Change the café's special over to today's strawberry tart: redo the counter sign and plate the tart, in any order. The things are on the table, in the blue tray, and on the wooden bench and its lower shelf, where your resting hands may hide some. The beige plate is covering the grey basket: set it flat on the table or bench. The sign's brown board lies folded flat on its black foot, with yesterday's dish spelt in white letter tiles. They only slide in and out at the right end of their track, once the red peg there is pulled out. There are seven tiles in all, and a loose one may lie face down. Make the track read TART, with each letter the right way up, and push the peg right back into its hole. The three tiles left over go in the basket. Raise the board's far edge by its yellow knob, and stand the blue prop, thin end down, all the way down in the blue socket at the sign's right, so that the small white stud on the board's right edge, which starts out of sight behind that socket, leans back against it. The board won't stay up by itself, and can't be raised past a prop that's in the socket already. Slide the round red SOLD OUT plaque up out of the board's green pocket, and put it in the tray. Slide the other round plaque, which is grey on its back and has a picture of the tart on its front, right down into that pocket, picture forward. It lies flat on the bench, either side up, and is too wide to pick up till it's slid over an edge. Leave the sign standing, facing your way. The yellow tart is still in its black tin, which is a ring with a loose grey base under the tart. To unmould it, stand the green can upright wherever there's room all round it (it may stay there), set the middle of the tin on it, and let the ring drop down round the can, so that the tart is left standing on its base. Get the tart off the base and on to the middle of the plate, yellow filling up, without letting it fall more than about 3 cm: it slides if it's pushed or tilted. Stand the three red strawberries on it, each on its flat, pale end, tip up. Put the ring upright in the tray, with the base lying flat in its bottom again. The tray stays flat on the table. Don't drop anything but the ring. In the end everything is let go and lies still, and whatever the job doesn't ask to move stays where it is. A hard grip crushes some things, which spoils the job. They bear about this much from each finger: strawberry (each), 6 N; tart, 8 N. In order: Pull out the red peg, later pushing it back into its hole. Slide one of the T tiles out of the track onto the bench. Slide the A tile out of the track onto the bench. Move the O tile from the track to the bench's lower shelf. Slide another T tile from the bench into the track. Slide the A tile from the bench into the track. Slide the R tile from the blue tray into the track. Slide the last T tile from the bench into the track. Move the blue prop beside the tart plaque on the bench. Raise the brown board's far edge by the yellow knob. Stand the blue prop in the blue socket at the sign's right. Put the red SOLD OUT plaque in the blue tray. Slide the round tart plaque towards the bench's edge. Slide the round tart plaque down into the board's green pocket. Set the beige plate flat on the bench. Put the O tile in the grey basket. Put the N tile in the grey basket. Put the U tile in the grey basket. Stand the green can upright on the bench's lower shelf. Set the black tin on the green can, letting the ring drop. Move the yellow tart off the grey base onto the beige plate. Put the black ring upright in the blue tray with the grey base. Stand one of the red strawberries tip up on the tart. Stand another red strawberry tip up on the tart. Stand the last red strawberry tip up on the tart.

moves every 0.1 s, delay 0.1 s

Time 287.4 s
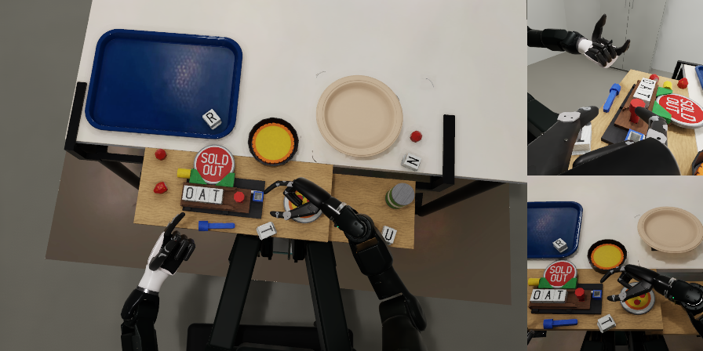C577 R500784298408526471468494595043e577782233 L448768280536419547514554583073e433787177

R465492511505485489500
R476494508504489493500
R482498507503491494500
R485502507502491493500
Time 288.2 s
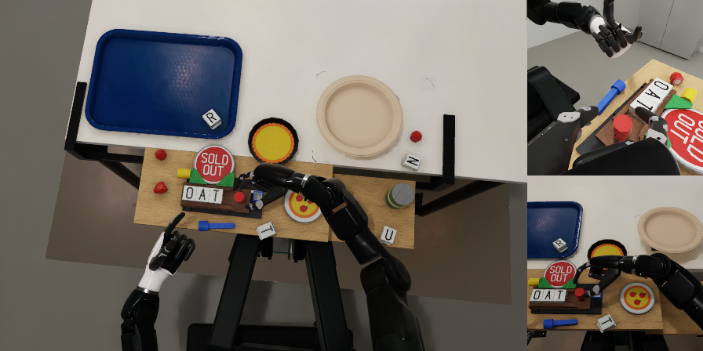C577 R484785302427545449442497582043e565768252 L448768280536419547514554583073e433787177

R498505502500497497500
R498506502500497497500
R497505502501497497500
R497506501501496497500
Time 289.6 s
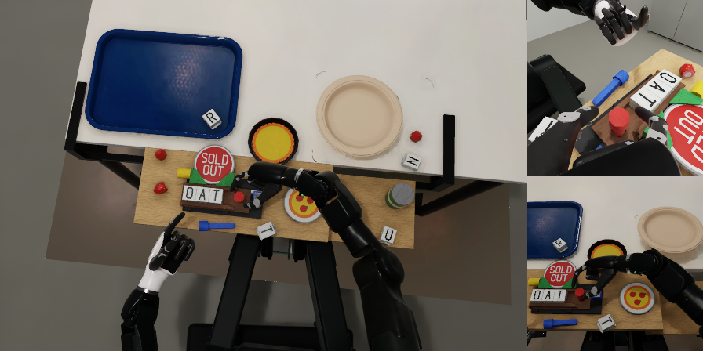C577 R483791303434551445436500577043e560764256 L448768280536419547514554583073e433787177

R500510500
R500509500
R500508501
R500507501
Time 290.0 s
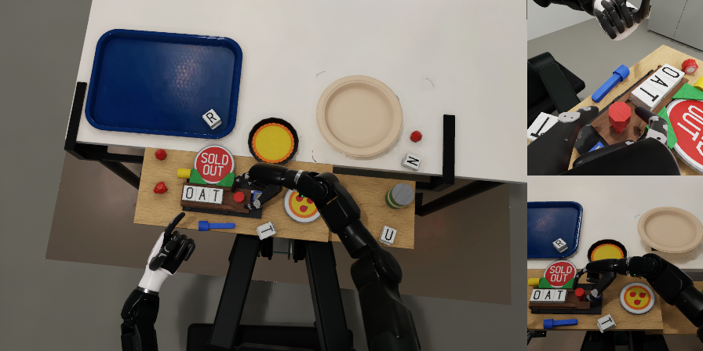C577 R483795303434550445436500577043e559764255 L448768280536419547514554583073e433787177

R499504502
R497500503
R498499503501501500469
R499499502501500501469
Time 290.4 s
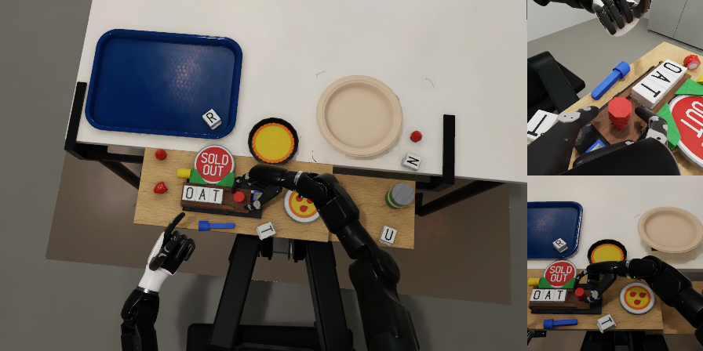C577 R483796303433550445437501577034e558764255 L448768280536419547514554583073e433787177

R500499502500500501489
R499499502500501500492
R500499502500501500492
R500499502500501501492
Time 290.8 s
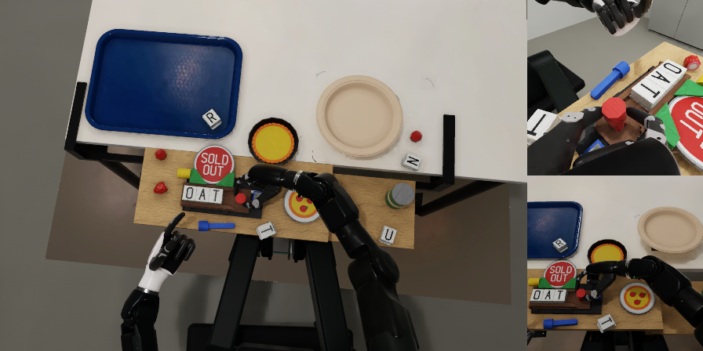C577 R483796303434550445436500577024e558764255 L448768280536419547514554583073e433787177

hold
hold
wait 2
R500493501
R501486500
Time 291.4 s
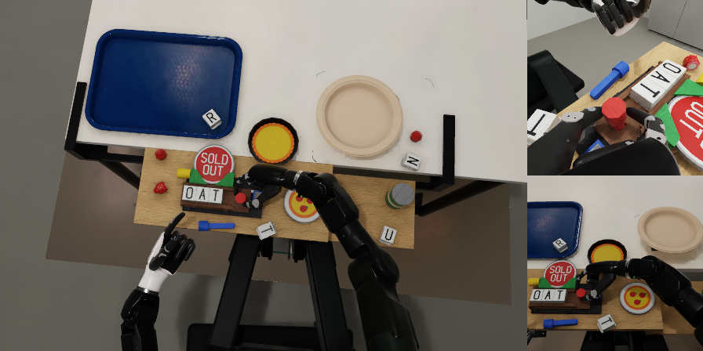C577 R483796303433550445436500577024e558764255 L448768280536419547514554583073e433787177

R501480500
R500478500
R501487499
R502495499
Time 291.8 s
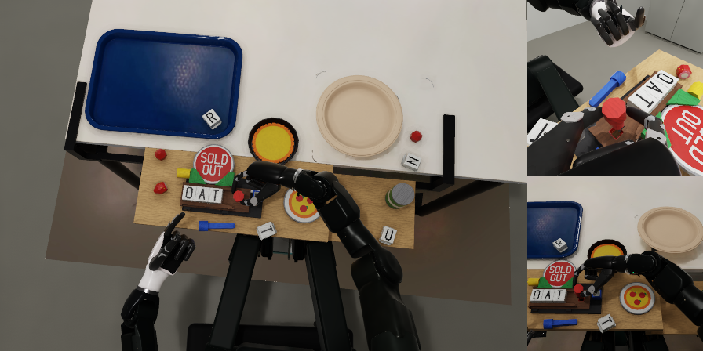C577 R482789303432550446437499578024e560764256 L448768280536419547514554583073e433787177

R502499499
R502500499
R502500499
R501499498
hold
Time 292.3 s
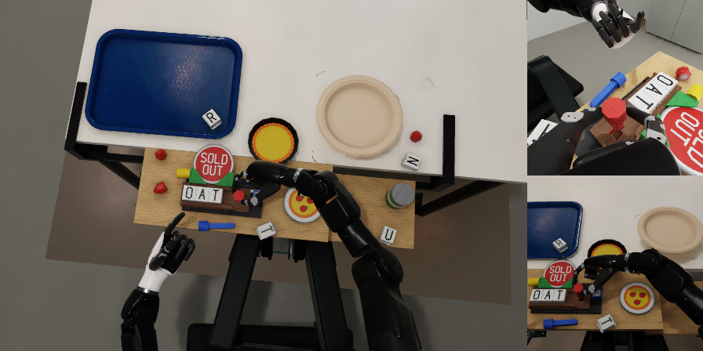C577 R482789303433550446437499577024e560763256 L448768280536419547514554583073e433787177

hold
hold
hold
hold
R510494497501504499490 L500500501503502503476
